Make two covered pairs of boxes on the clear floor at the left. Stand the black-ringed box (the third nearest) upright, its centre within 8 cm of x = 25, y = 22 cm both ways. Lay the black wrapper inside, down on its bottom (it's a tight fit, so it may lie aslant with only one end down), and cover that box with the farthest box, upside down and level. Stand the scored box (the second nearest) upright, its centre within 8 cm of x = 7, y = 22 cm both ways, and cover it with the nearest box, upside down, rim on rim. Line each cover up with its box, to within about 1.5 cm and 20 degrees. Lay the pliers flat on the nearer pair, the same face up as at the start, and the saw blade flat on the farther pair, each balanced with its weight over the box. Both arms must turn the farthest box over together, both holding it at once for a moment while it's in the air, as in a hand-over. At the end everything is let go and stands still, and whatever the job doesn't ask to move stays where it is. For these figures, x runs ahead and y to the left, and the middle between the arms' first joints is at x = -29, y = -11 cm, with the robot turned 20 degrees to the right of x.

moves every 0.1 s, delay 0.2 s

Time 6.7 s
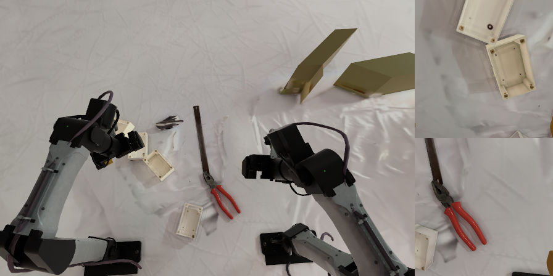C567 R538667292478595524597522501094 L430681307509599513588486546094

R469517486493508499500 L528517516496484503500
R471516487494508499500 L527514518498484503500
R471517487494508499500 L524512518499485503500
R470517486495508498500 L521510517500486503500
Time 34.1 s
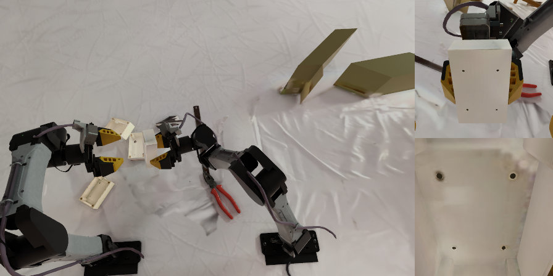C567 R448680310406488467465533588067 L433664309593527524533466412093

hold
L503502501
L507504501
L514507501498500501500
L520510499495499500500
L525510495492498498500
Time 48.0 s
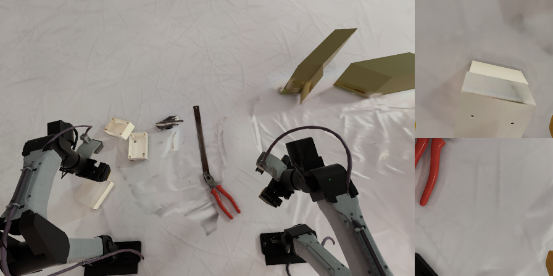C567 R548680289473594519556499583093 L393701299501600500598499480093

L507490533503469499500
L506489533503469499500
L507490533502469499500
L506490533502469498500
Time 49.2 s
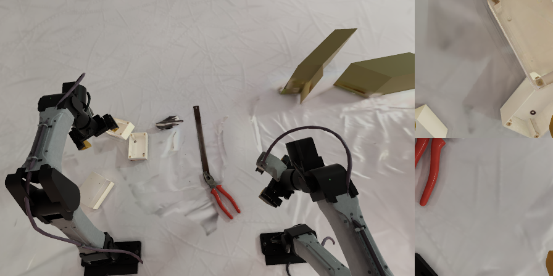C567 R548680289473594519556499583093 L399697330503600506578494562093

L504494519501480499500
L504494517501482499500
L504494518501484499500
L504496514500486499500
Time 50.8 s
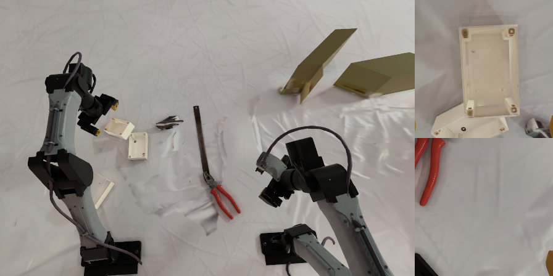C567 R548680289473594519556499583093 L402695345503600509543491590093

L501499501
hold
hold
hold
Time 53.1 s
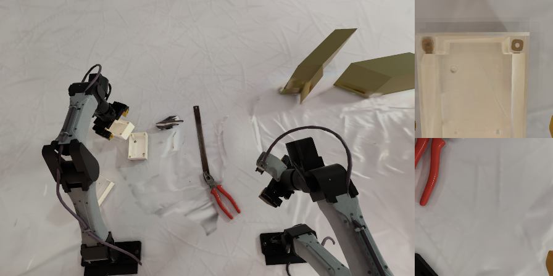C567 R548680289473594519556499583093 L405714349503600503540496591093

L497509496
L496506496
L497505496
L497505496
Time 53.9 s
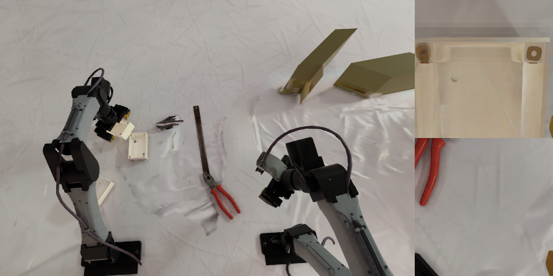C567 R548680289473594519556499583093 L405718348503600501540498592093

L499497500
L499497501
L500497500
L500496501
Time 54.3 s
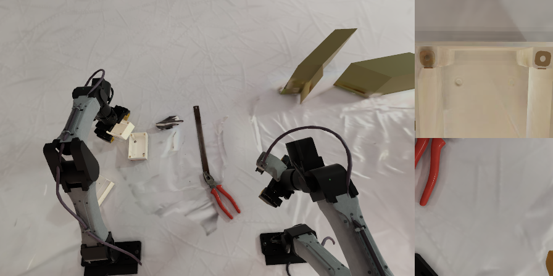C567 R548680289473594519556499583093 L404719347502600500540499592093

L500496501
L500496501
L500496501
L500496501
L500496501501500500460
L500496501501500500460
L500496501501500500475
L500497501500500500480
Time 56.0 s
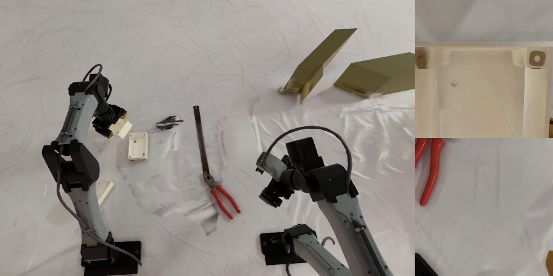C567 R548680289473594519556499583093 L404711347499600501544500590063

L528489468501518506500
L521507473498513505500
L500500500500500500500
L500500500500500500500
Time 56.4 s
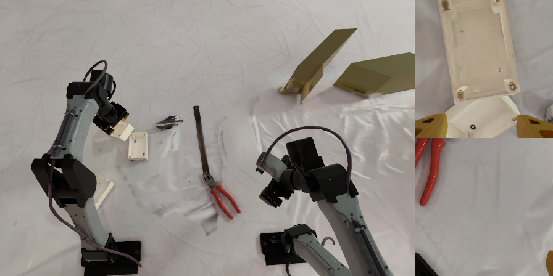C567 R548680289473594519556499583093 L412697340494599510560496580047

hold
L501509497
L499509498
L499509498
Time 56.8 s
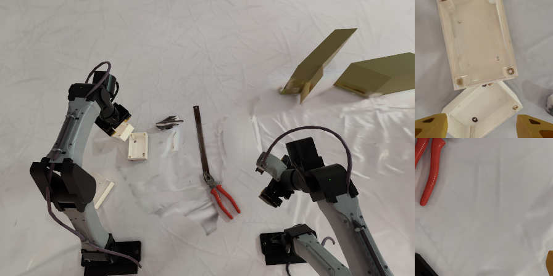C567 R548680289473594519556500583093 L414695340494599511562495578047

L499508498
L494513501497497499540
L490516504496495498540
L483525511493491496526
L475534517491486495507
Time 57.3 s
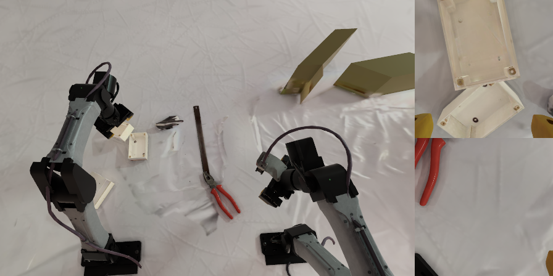C567 R548680289473594519556500583093 L414696340494599511562495578077

L479535515491488494500
L483534512491488494500
L486528513493489494500
L491528511495491495500
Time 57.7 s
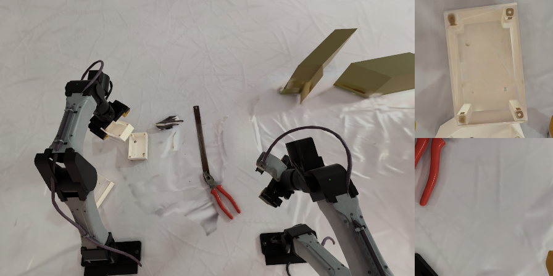C567 R548680289473594519556500583093 L406702343496600505553499585093

L495532505496494496500
L499532501496497497500
L501533499496498497500
L501532496495498497500
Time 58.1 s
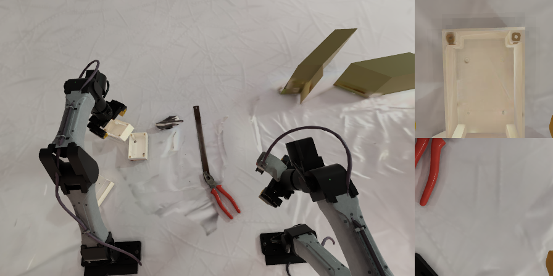C567 R548680289473594519556500583093 L403707347498600502547499588093

L501530496495498497500
L501525496495498497500
L500524496496498497500
L500525496496499498500
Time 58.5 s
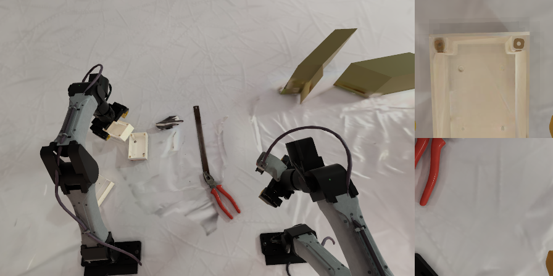C567 R548680289473594519556500583093 L404712347498600502546499589093

L500526495495499498500
L500523496496499498500
L500521497496499498500
L500519495496499498500
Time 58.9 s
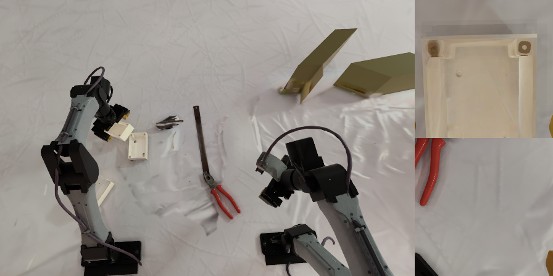C567 R548680289473594519556500583093 L404715347498600502546499589093

L500517496496499498500
L500516496496499498500
L500515497496499498500
L500515497496499498500
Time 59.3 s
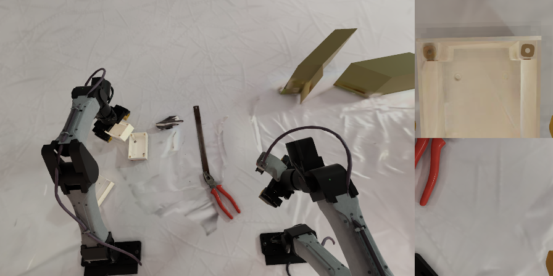C567 R548680289473594519556500583093 L404716347498600502546499589093

L500514497496499498500
L499512497497499498500
L499507498
L500502499
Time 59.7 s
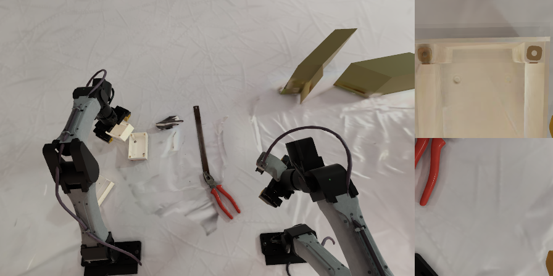C567 R548680289473594519556500583093 L404719346500600500546500589093

hold
hold
hold
L500501499499500500460
L500501499499500500460
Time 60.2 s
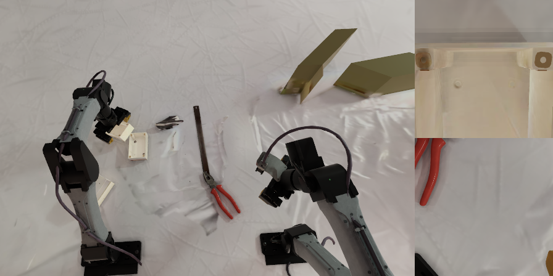C567 R548680289473594519556500583093 L404719346501600499545500589093

L500501500500500500475
L500501500500500500480
L500500499500500500480
L500500500500500500480
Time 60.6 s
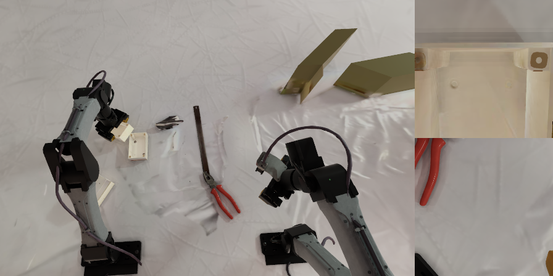C567 R548680289473594519556500583093 L404720346501600499545501589067

L500494500500501501490
L500488500500503501490
L500475501501506503490
L500462504503509504490
L507450502507514506490
L513445495509518508490
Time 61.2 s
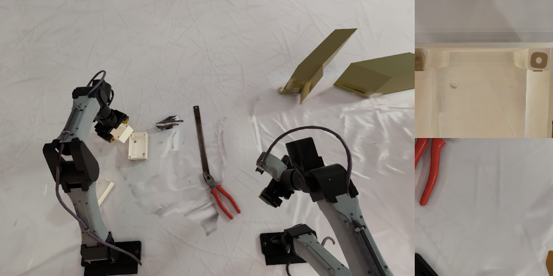C567 R548680289473594519556500583093 L404717344501600495546504589067

L523452483510519508490
L530457476511519508490
L524467480510515507490
L523478479508513506490
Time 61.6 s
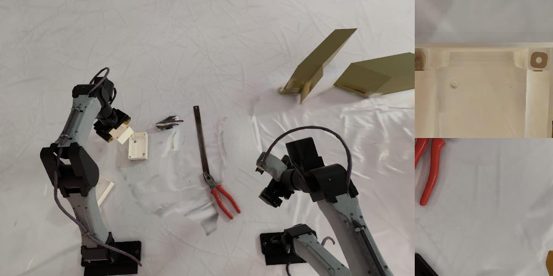C567 R548680289473594519556500583093 L408709339496600497558504581067

L523485477508512506490
L523484476507511506490
L526481476509512506490
L527481478511512505490
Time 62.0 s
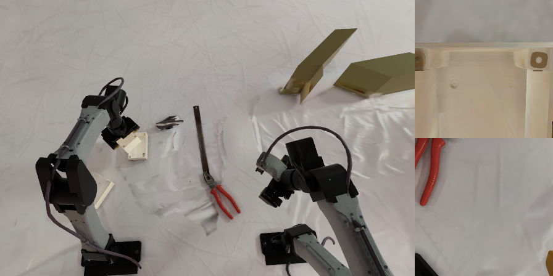C567 R548680289473594519556500583093 L417708331493600501568504573067

L525482478510511505490
L525483477509510505490
L525485477510510504490
L524486478510509504490
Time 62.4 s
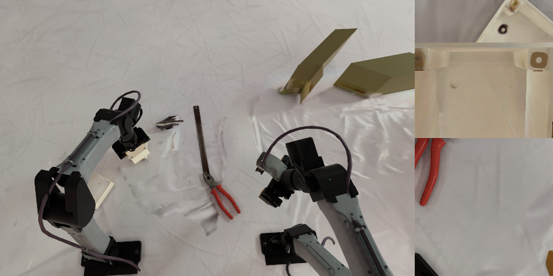C567 R548680289473594519556500583093 L427708321490599506577504564067

L525485478510509503490
L526486478511509503490
L525487479511508503490
L526487478511508502490
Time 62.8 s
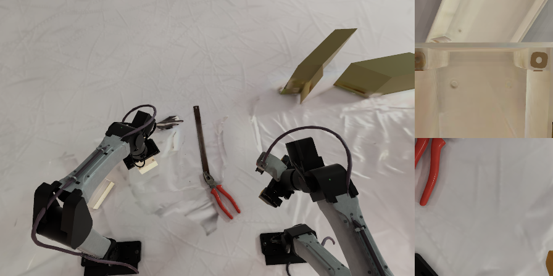C567 R548680289473594519556500583093 L436709312488599511583504555067

L526488478511508502490
L524487480511507502490
L525489480511507501490
L526490479511507501490
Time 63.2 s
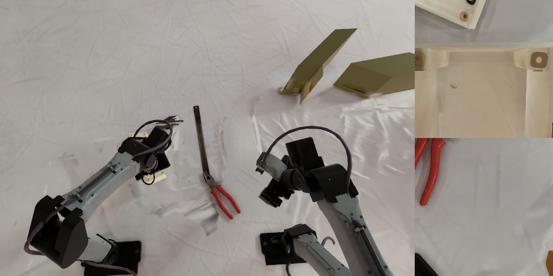C567 R548680289473594519556500583093 L445709303488598516589504545067

L525491480511507500490
L523500483511506500490
L519507487510504499490
L514508489509503500490
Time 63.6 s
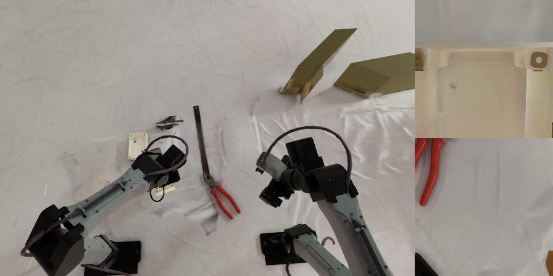C567 R548680289473594519556500583093 L454711294488597522593503536067

L508509495507501500490
L504509500507500500490
L501510502506500500490
L500506502504501501490
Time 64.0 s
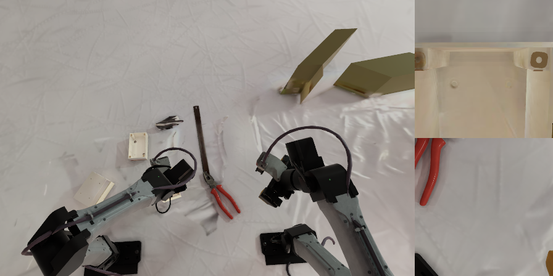C567 R548680289473594519556500583093 L459716290490596527595500532067

L500504502504501501490
L502503504504501501490
L501504503504501501490
L501503503504501501490
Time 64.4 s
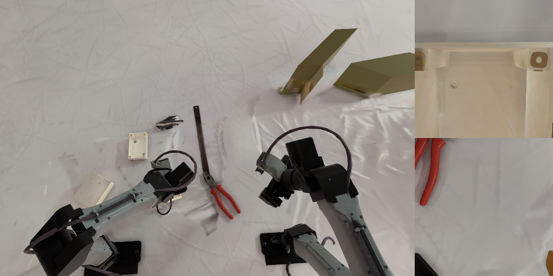C567 R548680289473594519556500583093 L459720290490596528594500533067

L500503503504501501490
L501503503504501501490
L501503503504501501490
L500501503504501501490
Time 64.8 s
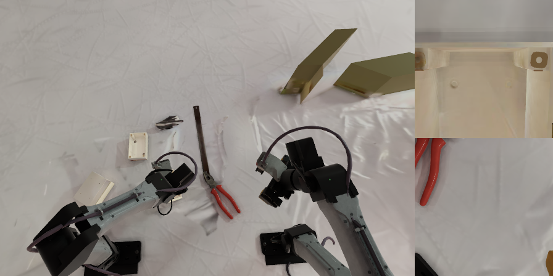C567 R548680289473594519556500583093 L459723290490596528595500533067

L500501501503501501490
hold
hold
hold
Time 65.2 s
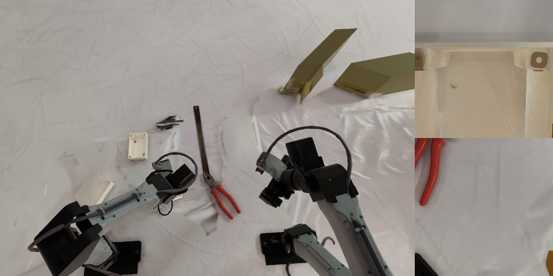C567 R548680289473594519556500583093 L459723291490595530595500533067

L500500500502501500527
L500500500501501500527
L500499501501501500519
L502497502
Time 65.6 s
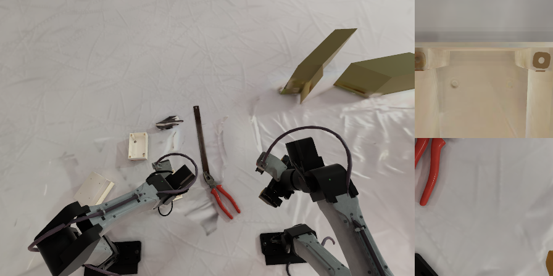C567 R548680289473594519556500583093 L459724290489595530595500532083

L502497502
L502497501
L502492500
L502487499
L502476498
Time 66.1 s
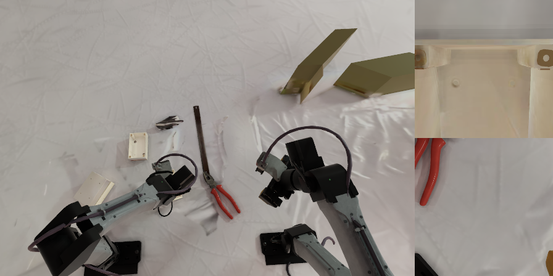C567 R548680289473594519556500583093 L459724290490595530595500532093

L505465498
L505450507502500497500
L501442515501500497500
L492452526498502497500
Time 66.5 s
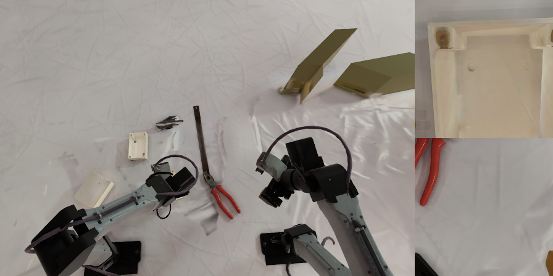C567 R548680289473594519556500583093 L457720287486595527595505530093

L485465534495504497500
L484477529494505498500
L483484528492507498500
L482489529490508498500
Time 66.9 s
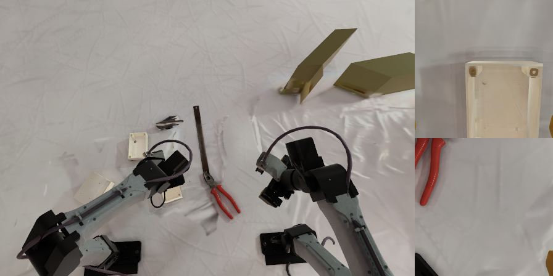C567 R548680289473594519556500583093 L453707294486596525595506531093

L483491528491508498500
L483490529492509497500
L481489530491509496500
L482490529492508495500
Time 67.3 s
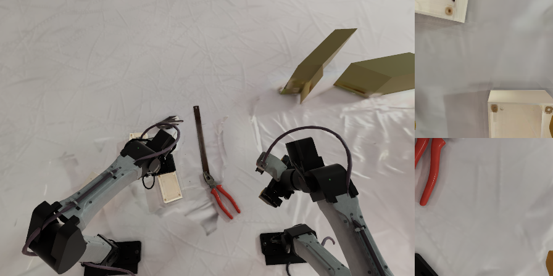C567 R548680289473594519556500583093 L446705303486598517596509527093

L482490530493509494500
L482490531493509493500
L483490530494508493500
L483491529495508493500
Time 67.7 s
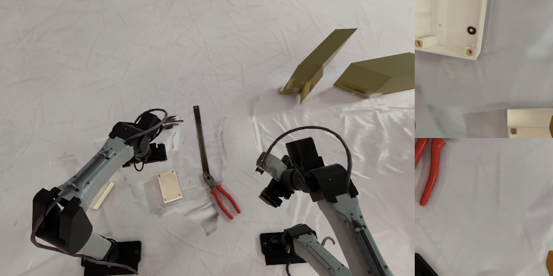C567 R548680289473594519556500583093 L438703312489599509597509522093

L486491526495508493500
L487491524496507493500
L489492521497506493500
L494493515498504494500
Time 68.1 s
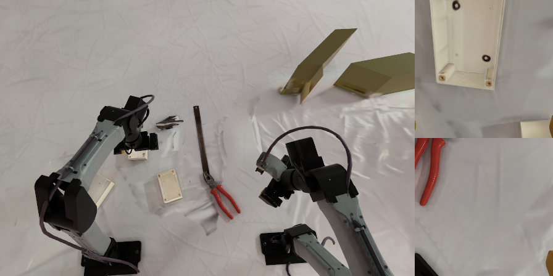C567 R548680289473594519556500583093 L431701320493600503598507516093

L495493513499503494500
L496494511499503495500
L495494512499502495500
L495494511499502495500
